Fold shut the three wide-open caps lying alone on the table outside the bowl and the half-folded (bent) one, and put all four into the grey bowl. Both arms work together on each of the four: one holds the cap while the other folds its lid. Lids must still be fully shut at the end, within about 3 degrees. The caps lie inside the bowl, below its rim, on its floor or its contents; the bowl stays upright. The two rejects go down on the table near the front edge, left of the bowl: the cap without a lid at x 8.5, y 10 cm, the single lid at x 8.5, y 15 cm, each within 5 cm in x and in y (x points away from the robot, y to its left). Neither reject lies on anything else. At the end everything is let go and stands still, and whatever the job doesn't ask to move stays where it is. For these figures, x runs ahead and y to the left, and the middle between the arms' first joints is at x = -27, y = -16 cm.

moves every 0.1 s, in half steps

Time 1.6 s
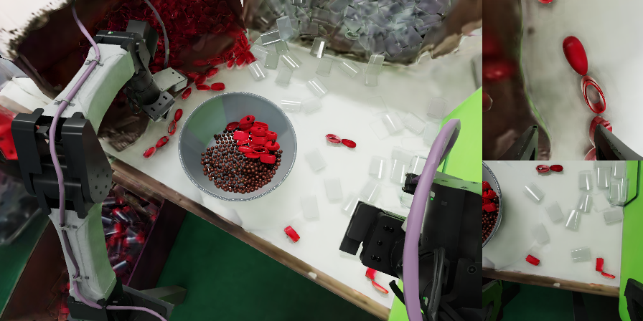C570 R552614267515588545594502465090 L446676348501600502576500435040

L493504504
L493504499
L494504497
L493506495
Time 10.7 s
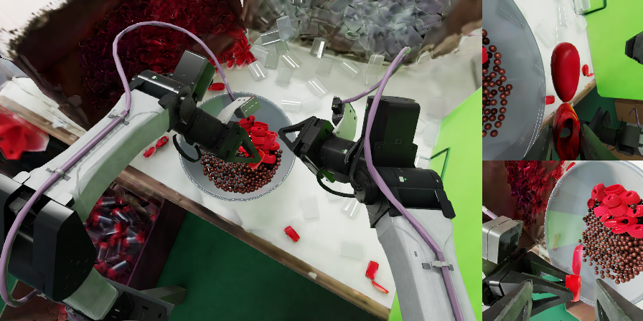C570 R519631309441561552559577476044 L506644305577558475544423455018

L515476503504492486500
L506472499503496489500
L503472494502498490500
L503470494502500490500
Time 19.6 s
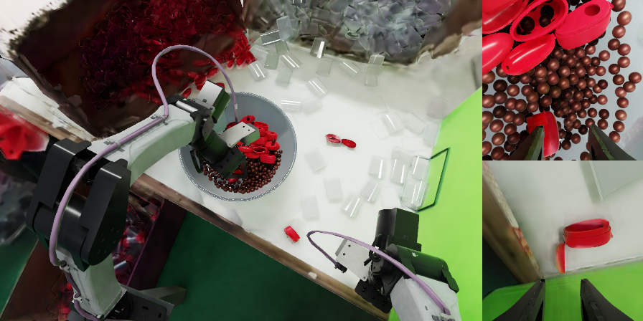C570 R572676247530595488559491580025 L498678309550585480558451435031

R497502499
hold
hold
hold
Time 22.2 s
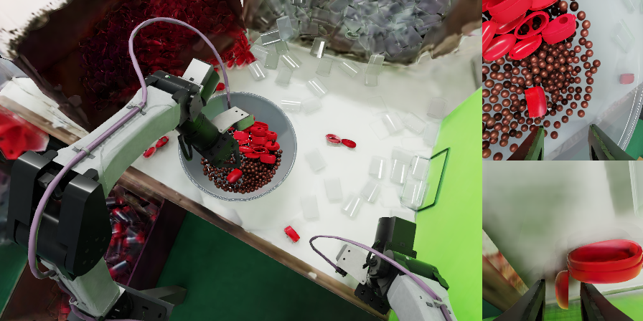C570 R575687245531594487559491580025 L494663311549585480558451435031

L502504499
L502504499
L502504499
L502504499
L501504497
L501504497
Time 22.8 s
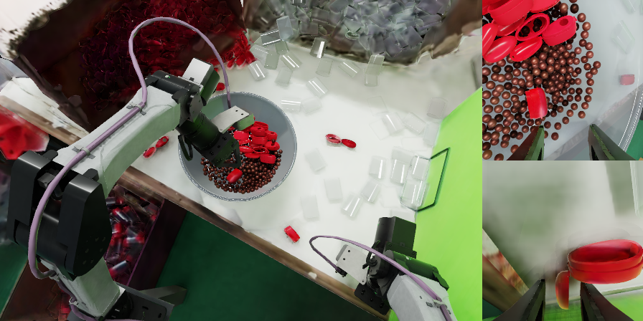C570 R575687245531594487559491580025 L495663311550585481558451435031

L501504497
R500500500500500500494 L500504496
R500500500500500500494 L500504496
R500500500500500500489 L499504498
R500500500500500500489
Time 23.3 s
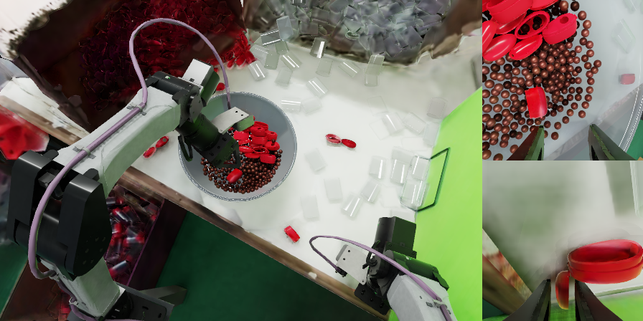C570 R575687245531594487559491580014 L494664311549585480558451435031

R500500500500500500491
R500500500500500500494
R500500500500500500495
R500500500500500500495
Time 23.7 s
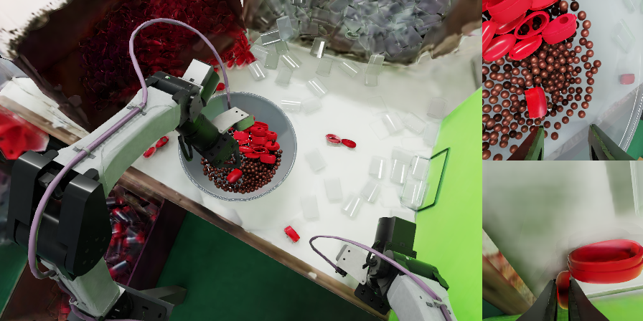C570 R575687245531594487559491580007 L494664311550585480558451435031

R500500500500500500495
R500500500500500500495
R496490505500498500504 L495484498493492499500
R491480509502496499500 L490468498488484499500
R480460522507488492500 L478446496470456500500
R470442534515482485500 L470424498455432501500
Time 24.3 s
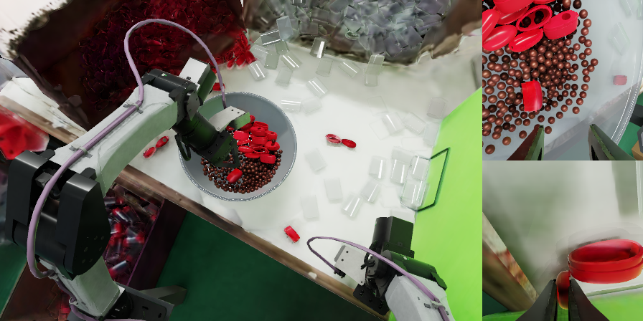C570 R573685245533594488556490582007 L493662310551583478565446446031

R456422557527472479500 L466412495442412501506
R448412568535468472500 L467406493436404502506
R433402583543462466500 L468410487428402502506
R424394595550458462500 L467416486423400500500
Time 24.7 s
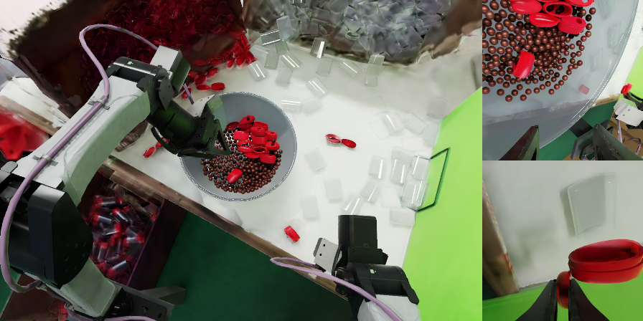C570 R562673255545588513533470590007 L487651311561577480578438498039

R417390608559458462500 L465418489419400500500
R413386618566460463500 L463418490416400499500
R406386629573464468500 L464418492413404499505
R400384637578466472500 L465418494410404498505
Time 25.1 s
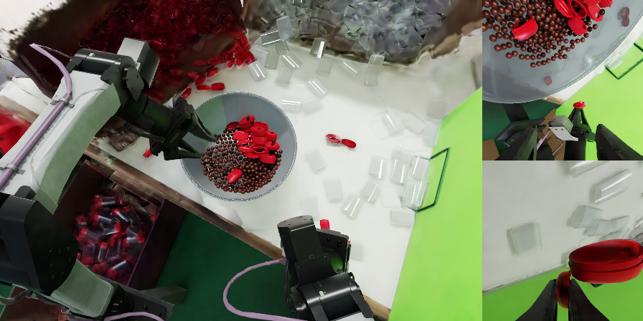C570 R546661269551573547501445584007 L481642311570569483564449558043

R393384643581470477500 L464418501407408495506
R385388645583470481500 L464422505406408493500
R377392644585474489500 L475436518405414492500
R372390643586474495500 L487454527405420492500
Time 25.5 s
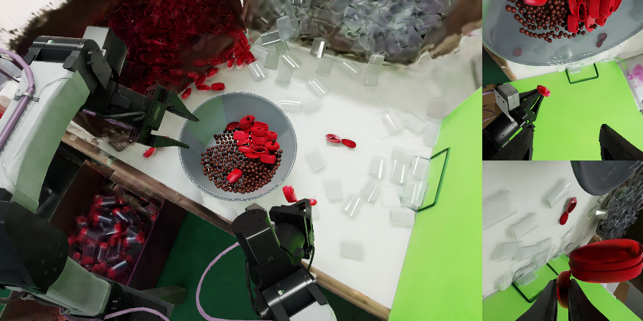C570 R529653288545549575478425562007 L475632315579561490528480594047

R367394641586478504500 L505476527424440493500
R361392639587478510500 L516498526440458493500
R362396632585482519500 L514506513461474496500
R365400621578484524500 L510504510478484498500
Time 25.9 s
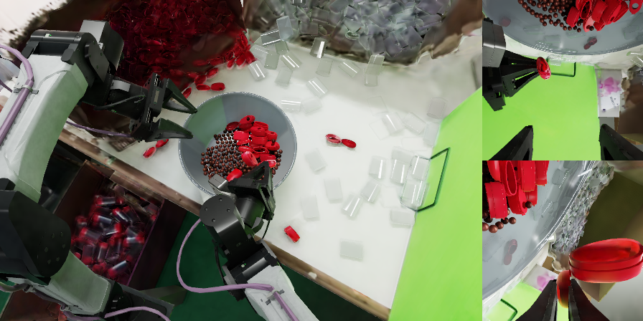C570 R509651307535525590469412536007 L475631319582556492506505600047

R397410591565490524500 L505500504488492499500
R425422563551494523500 L503500501491496500500
R460430531537498519500 L504500498493498499500
R476442515526500515500 L504500498493498499500
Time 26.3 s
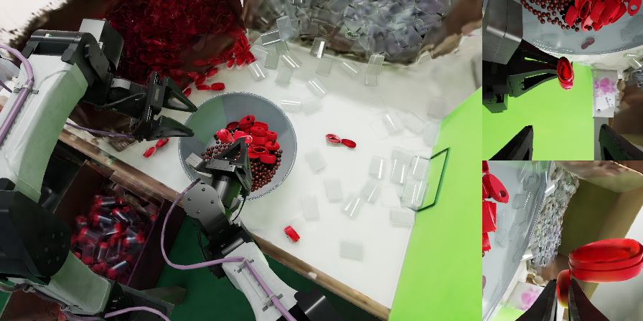C570 R499647316530511595473406520007 L476631319583556493504507600047

R483450507521500514500
R485458506518500513500
R483460507518498513500
R483460507516498512500
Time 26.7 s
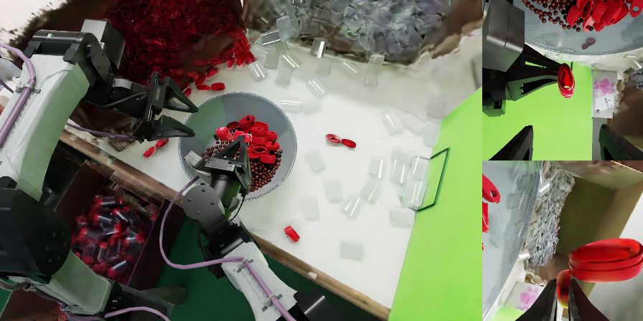C570 R499644317530508595474405517007 L476631319583555492503509600047

R485466506515498510500
R490478503511500508500
R496490502505500504500
hold
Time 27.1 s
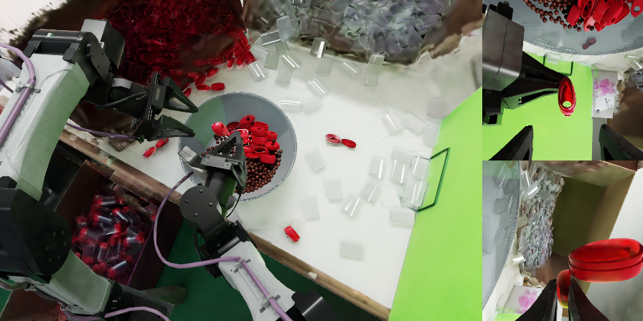C570 R497641317530504595478403511007 L476631319583555492503510599047

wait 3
L507506501498502501500
L513512502494502501500
L528522501491504500500
L538530498489502501500
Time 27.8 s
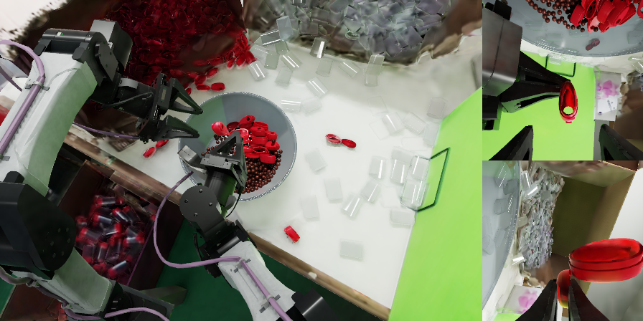C570 R497641317530504595478403511007 L479633319582555489505513599047

L540530499494500501500
L538532498
L530532500498496501494
L526524502502496499494
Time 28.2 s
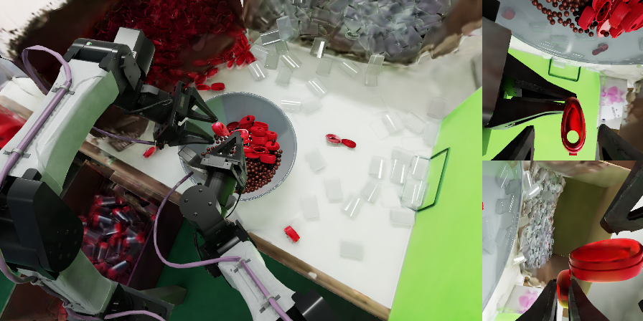C570 R497641317530505595478403512007 L485638317582555485506517598044

L521512505504496498489
L515508503506496499492
L508500502506498499500
hold
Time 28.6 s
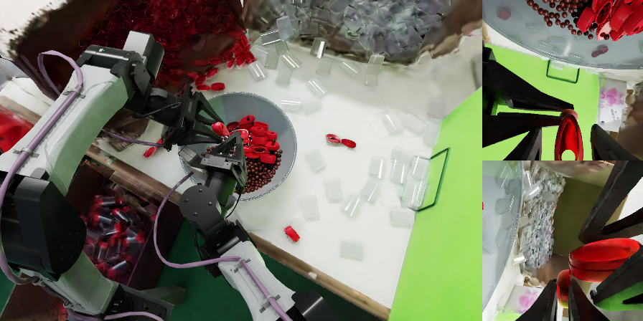C570 R497641317530505595478403512007 L488640318582555485506518598035

L498492501506498499500
L498492501
L497492499
L496494497
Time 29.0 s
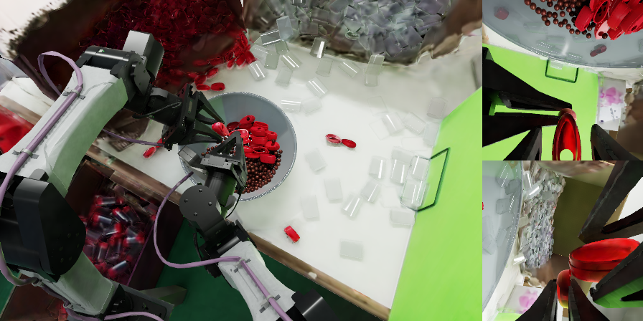C570 R497641317530505595478403512007 L488640318582555486505516599035

L496494497
L498496501
hold
hold
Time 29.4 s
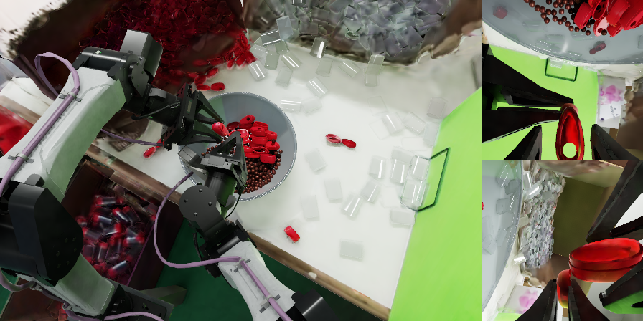C570 R497641317530505595478403512007 L488639318583555488505515599035

hold
L500502500498500501494
L500502500498500501494
L500502500498500501489
L500502500498500501489
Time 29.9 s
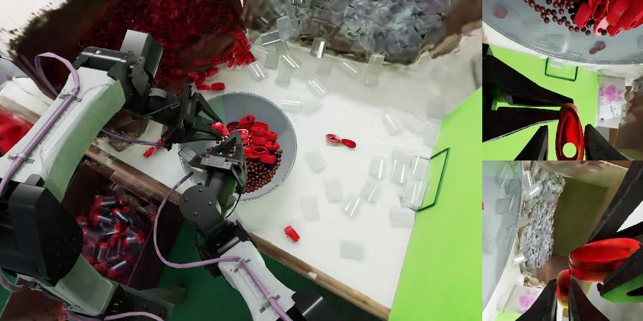C570 R497641317530505595478403512007 L488639318583555488505514599023

L500502500498500501489
L498502496498500501489
L498502496496500502490
L498502496496500502491
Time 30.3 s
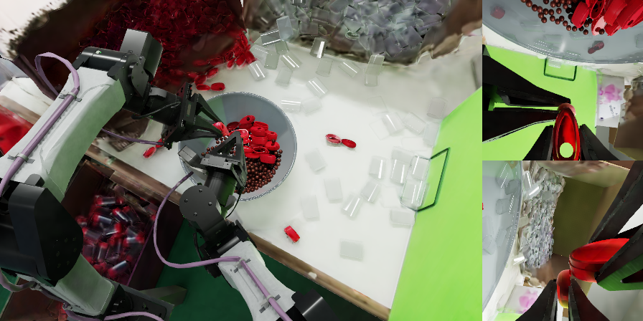C570 R497641317530505595478403512007 L488639318583555488505514599018

L499502494496500502494
L500502496496500502504
L498502496
L498502496
L498502496
L498502496
L498502496
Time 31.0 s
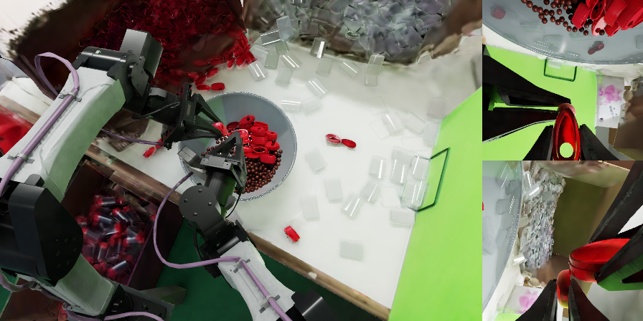C570 R497641317530505595478403512007 L488639318582555488505514599018

L498502496
hold
hold
R500498500503500501518
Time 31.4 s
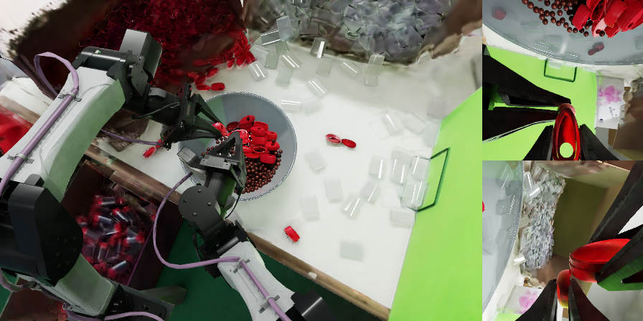C570 R496641317529505595478403512010 L487639318582556488505515599018

R502498499503500501518
R500498500503500501513
L504500512507500496500
L505500513510500497500
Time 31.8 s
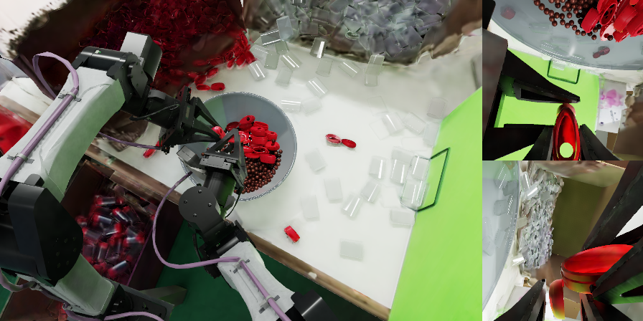C570 R496640317529504595479403511024 L487639316582556486504519598018

L505500513510500497500
R502506499497500499509 L504500512508500498500
R502506499497500499509 L502500508505500497500
R502506499497500499506 L502500504
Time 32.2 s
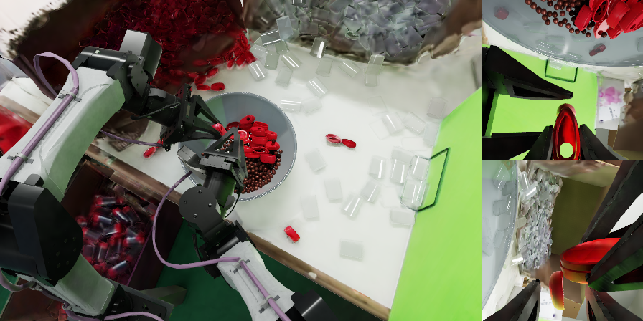C570 R496640317529504596479403510033 L487639318582556488505515599018

R499506498
R501506497
R502506499
R499506489
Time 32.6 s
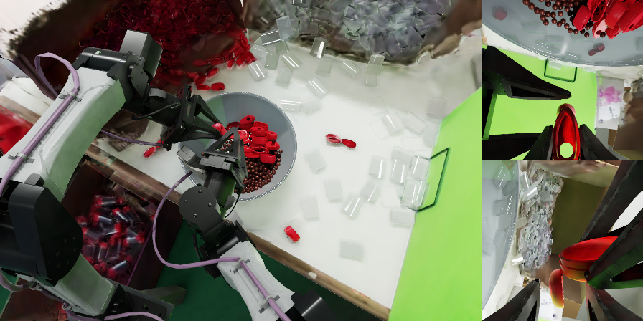C570 R496640317529504595478403511033 L487640318582556488505515599018

R495504478
R488500452
R482494432500498504500
R489480440497490524500
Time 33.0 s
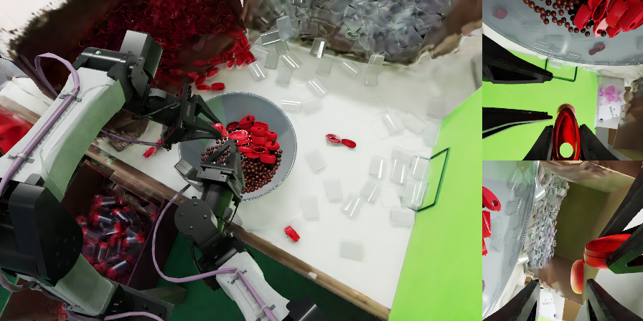C570 R494644311527507596477404514033 L488639318583555488505515599018

R504470464495484541500
R518472491487480561500
R521488505478476570500
R518510509464476578500
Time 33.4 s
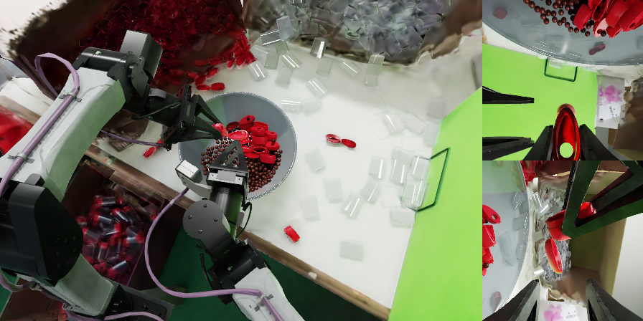C570 R497638309516517597502401517033 L488639318583555488505515599018

R510520506456474584500
R503518505447480592505 L499500498509504500500
R497506504443484598505 L499500498521508500500
R496500500437492604500 L499500498552520500500
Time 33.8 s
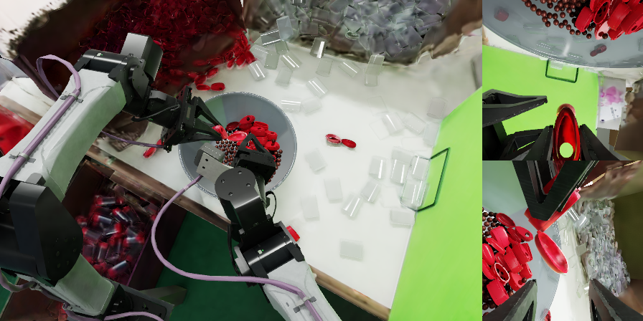C570 R502639312498541591540417539037 L487641317582555487506513599018

R494504494432498606500 L500494500580532498500
R496508488424506608500 L501490502606540500500
R494510485418512609500 L500490509619544502500
R494510489411520610500 L502496508624546507500
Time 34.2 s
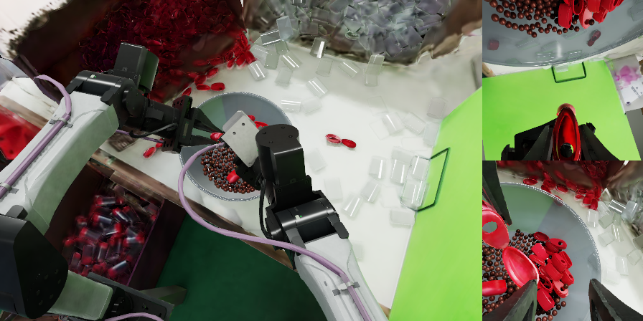C570 R505637315475561575575463554038 L487640314582557496523473593018

R495516487404524610500 L501498515626546508500
R493522479398528611506 L499496523630544510500
R491518475394532611506 L500490530634542513500
R488510473405528598500 L501486531636540514500
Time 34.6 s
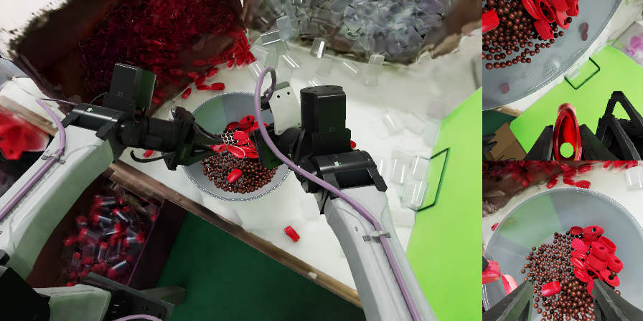C570 R508639317452570553587528541043 L487642311581557508542433561018

R485504472419524582500 L502482533637540515500
R480498470443512555500 L501480536638536517500
R480494475466504534500 L502476538639534519500
R482490483482500521500 L502472538623528518500
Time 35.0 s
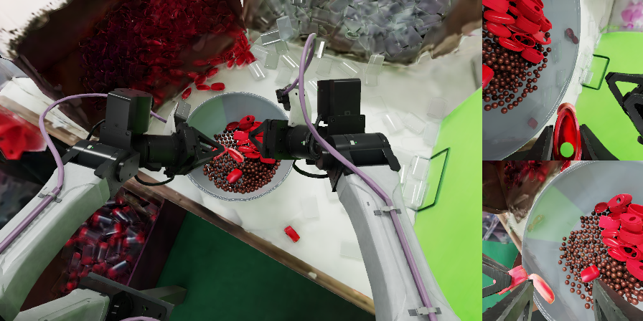C570 R507640315439568539579558522043 L487644309581554522553416510018

R487492489490498512500 L504466541609522517500
R493492495496498509500 L503462544581512511500
R495494496497498506500 L502466538558506508500
R496494497 L500468534541502505500
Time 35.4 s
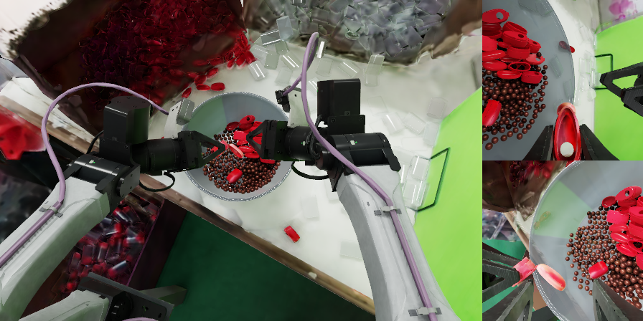C570 R506640314436567537576562520043 L488643311581550530556419482018

R498496501 L500470530533500503500
L498472526528498501500
L500474525526496502500
R503504501 L500478521521496500500
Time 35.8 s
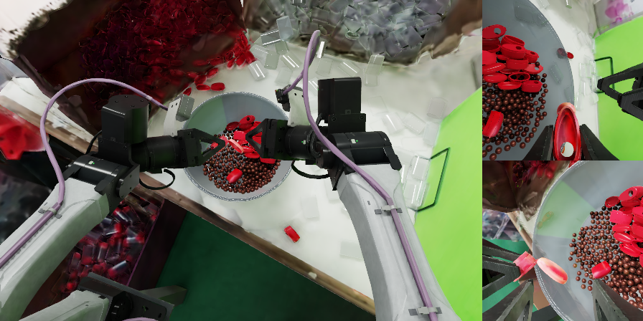C570 R506639314435567537575563520043 L488641313581548534557422475018

L499484516514498501500
L500492509507500501500
L499498503
hold
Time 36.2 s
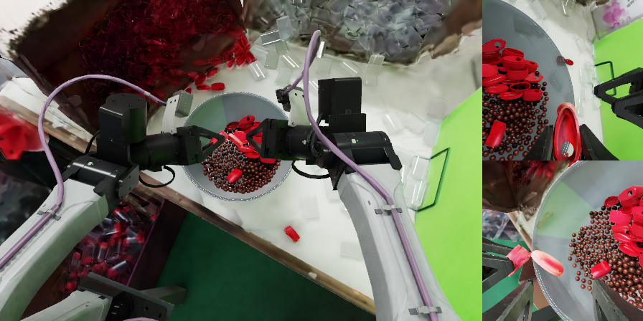C570 R506639314435567537575563520043 L488640314580547537558424471018

hold
hold
R500502500502500499494
R498502501502500499494
R494504506502500499489
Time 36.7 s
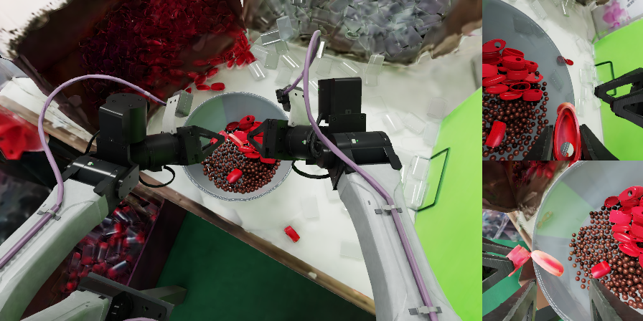C570 R506639314435567537575563520036 L488640314580547537558424471018

R490506510504502498489
R486510516505504497489
R483514520504506495489
R472532524503504496489
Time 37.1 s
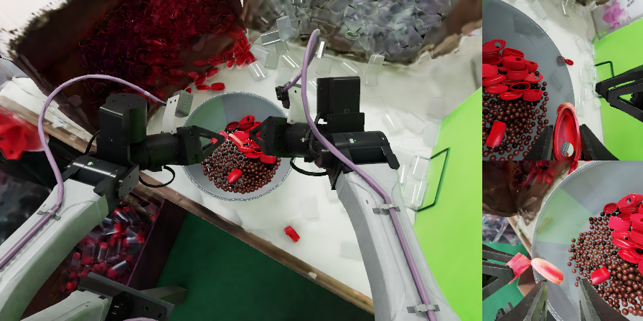C570 R505639316436566539576562520020 L488640314580547537558424471018

R460546528501502497489
R461548525501502497491
R468544521501504497492
R469526494503504496494
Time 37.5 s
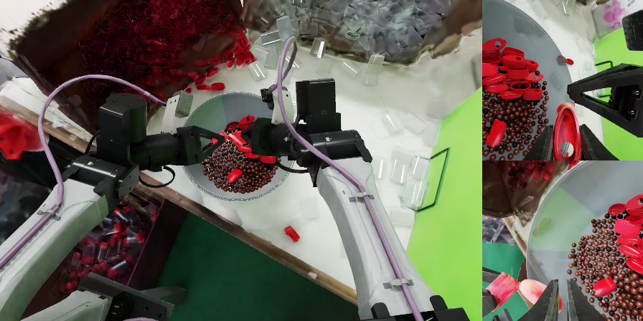C570 R499646318436567538576562520004 L488640314580547537558424471018

R469514471503504496495
R459498456
R451466456508504498500
R457442482513504500500
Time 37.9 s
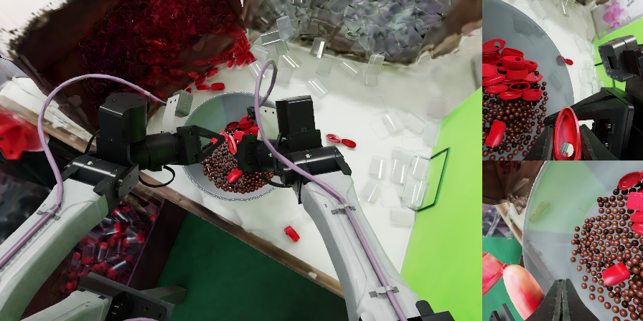C570 R493651311437569535577561518000 L488639314580547536558423471018

R468440503514506501500
R482454514512506501504
R490458519511506499500
R492464515511504499500
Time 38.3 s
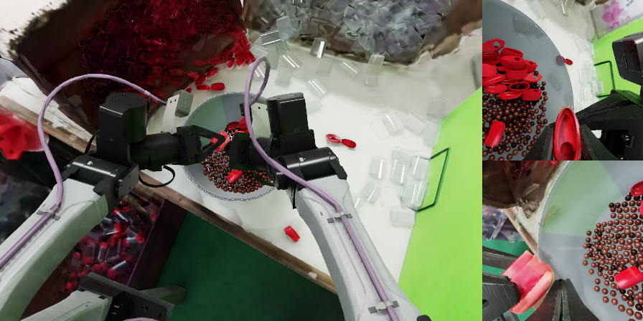C570 R491647312437568537577561518000 L488639314581547536557423471018

R491470509509502500500
R491478505507502501500
R491478505507502501500
R502484495507500501500
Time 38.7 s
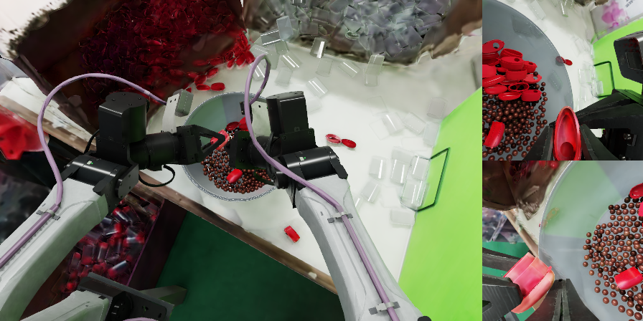C570 R491646312437568538577561517000 L488639314581547536557423471018

R513488486507500501500
R530476475507500501500
R538456464509500500500
R542436469512500501500
